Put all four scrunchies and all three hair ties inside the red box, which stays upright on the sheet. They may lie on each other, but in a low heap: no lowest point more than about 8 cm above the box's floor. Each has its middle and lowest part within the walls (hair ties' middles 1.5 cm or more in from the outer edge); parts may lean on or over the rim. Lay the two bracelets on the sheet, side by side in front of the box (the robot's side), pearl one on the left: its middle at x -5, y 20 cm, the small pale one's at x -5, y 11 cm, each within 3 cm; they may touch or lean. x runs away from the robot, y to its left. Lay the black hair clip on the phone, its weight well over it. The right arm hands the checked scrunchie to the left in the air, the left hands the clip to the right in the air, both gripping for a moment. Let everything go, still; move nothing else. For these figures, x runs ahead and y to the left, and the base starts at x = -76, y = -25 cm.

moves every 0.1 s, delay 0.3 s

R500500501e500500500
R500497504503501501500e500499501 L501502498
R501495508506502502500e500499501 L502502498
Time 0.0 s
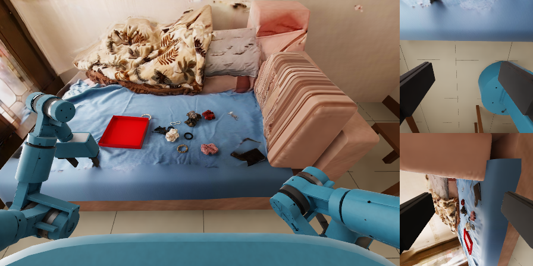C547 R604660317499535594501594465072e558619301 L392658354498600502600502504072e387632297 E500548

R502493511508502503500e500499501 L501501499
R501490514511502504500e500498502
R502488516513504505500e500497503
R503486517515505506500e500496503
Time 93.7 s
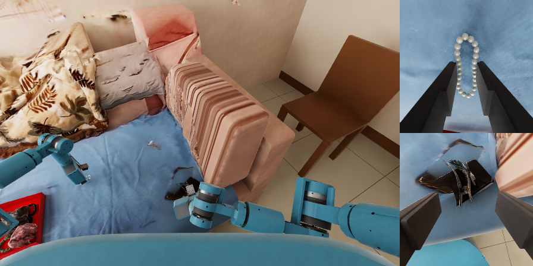C547 R498687335489581557594490532059e581632290 L363711365500600501567501426021e355617292 E500548

hold
hold
hold
hold
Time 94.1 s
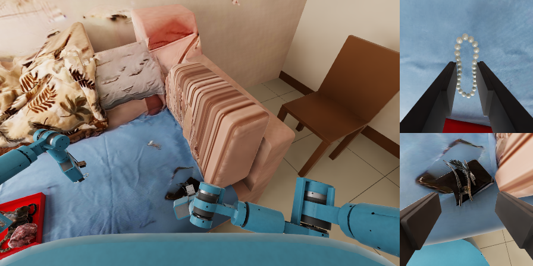C547 R498687335489581557594490532059e581632290 L363706365500600501567501426021e353615292 E500548

L499495492492496497490
L497490486484492495490
L493490471483490495490
L490492455484488494490
L487496445491486497490
L485499441498485501490
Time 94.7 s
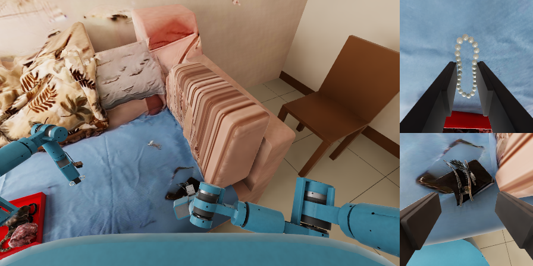C547 R498687335489581558594490532059e581632290 L362703359505599485573486433021e354612295 E500548

L483501435499485501490
L482502434499485501490
L483502435499485501490
L484503433498484501490e479504430
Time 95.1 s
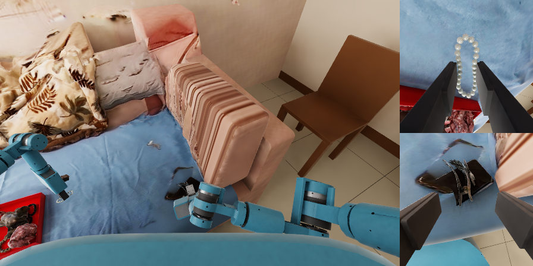C547 R498687335489581557594490532059e581632290 L357701336514596477585477453021e344615280 E500548

L483501435505484506490e484502416
L483501435511484511490
L485505435511485513490
L486510440510485514490
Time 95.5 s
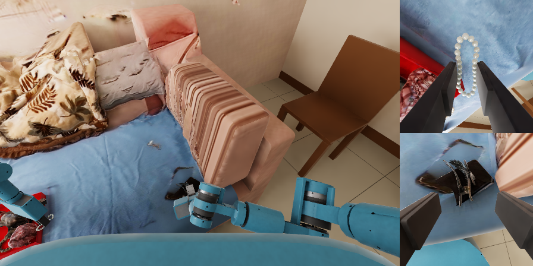C547 R498687335489581558594490532059e581632290 L351702309517597482595479475021e333617249 E500548

L493523462504492507490
L500533483e521517484
L500526495e517517496
L501519499
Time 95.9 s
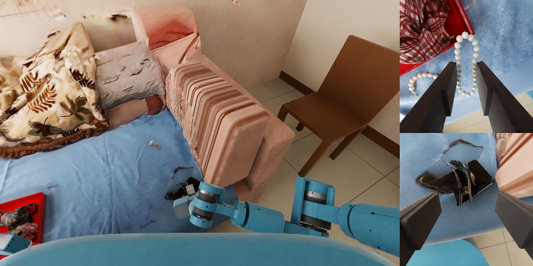C547 R498687335489581557594490532059e581632290 L344705285501600500600499495021e335618213 E500548

L500509500500500500522
L500501500500500500522
L500500500500500500517
hold
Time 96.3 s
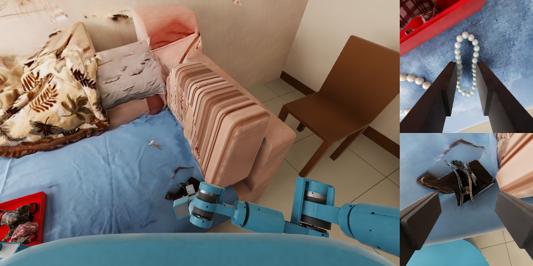C547 R498687335489581558594490532059e581632290 L344715283500600500600500496023e341623210 E500548

hold
hold
L500493500
L500486501
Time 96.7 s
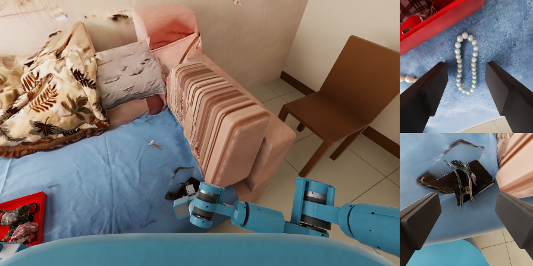C547 R498687335489581558594490532059e581632290 L344715283500600500600500496042e341623210 E500548

L500473501
L500463500
L500461500e537531497
L499460500e633599537
L505471506503498499500
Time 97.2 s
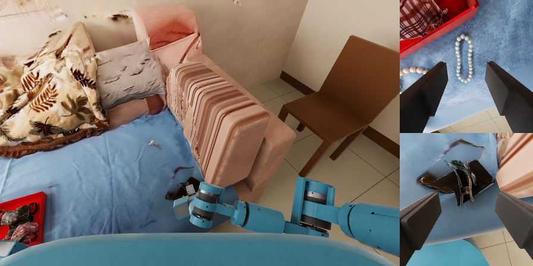C547 R498687335489581558594490532059e581632290 L345706283501600500600499496042e344625211 E500548

L515482506503496496500e588544563
L509492506502497497500e530511529
L503499503
hold
